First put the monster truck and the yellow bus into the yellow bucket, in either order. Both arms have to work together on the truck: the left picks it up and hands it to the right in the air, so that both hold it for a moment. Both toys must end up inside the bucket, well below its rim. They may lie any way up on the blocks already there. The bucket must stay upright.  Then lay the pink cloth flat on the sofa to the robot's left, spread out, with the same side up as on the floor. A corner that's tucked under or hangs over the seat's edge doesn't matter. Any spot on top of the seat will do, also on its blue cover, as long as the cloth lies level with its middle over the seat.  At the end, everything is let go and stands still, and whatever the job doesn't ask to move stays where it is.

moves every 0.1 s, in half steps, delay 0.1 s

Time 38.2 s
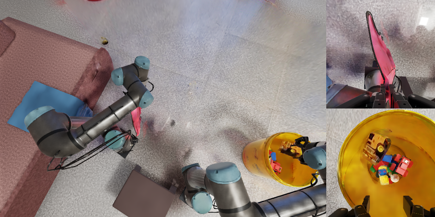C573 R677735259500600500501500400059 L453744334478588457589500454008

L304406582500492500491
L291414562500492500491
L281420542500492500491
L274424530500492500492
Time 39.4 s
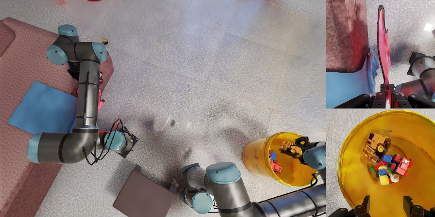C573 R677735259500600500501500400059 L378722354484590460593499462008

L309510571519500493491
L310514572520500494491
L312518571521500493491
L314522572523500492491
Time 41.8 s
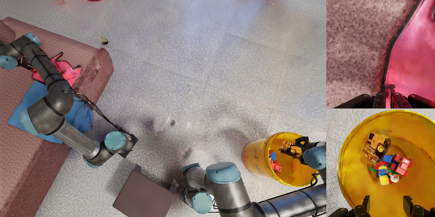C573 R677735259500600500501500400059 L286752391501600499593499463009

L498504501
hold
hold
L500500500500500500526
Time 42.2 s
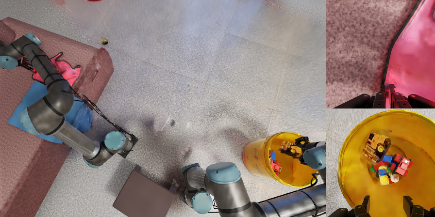C573 R677735259500600500501500400059 L285753391501600499593499463009

L500500500500500500526
L500500500500500500526
L500498500500500500526
L502462499500500500517
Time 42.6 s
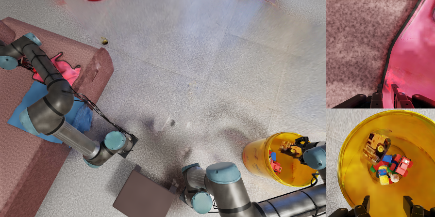C573 R677735259500600500501500400059 L285753391501600500593499463033

L504424498
L536380486
L569348473
L608330457
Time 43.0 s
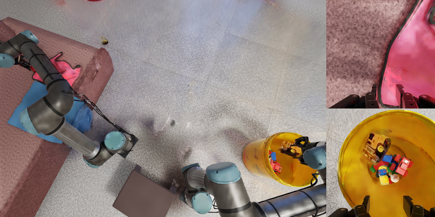C573 R677735259500600500501500400059 L287744390501600499593499463035

L639322446
L647330441
L649342440
L624372449
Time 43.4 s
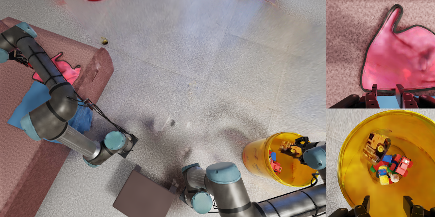C573 R677735259500600500501500400059 L303723384501600499593499463035

L602398458
L568432471
L543458482
L524476490
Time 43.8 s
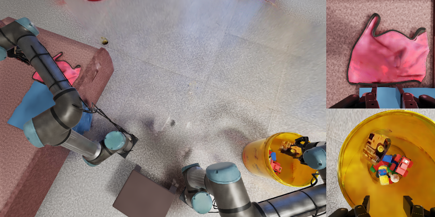C573 R677735259500600500501500400059 L314712380501600499593499463035

L513486495
L508492498
hold
hold
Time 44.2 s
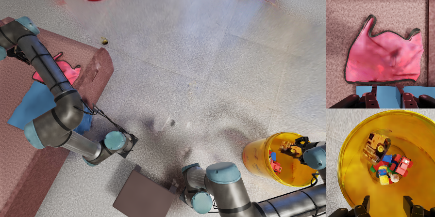C573 R677735259500600500501500400059 L316710379501600499593499463035

L496504502
L496504502
L496504502
L496504502
L496504502
L496504500
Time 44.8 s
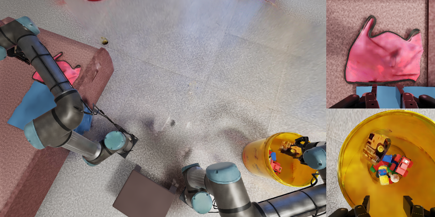C573 R677735259500600500501500400059 L316710379500600500593500463035

hold
hold
hold
hold
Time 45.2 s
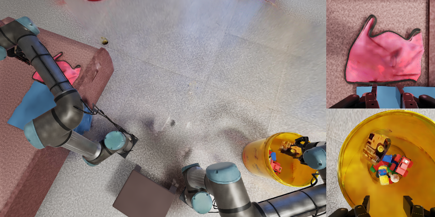C573 R677735259500600500501500400059 L315711379501600499593499463035

hold
hold
hold
hold
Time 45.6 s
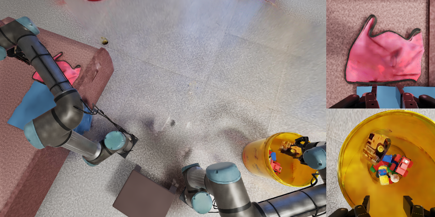C573 R677735259500600500501500400059 L315710379501600500593499463035

hold
hold
hold
hold
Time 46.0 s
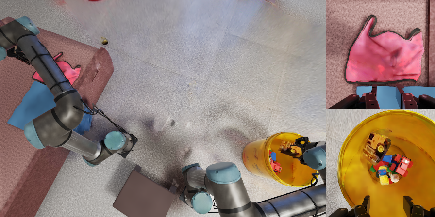C573 R677735259500600500501500400059 L315710379501600499593499463035

hold
hold
hold
hold
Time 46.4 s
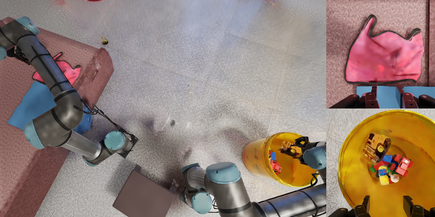C573 R677735259500600500501500400059 L315710379501600499593499463035

done
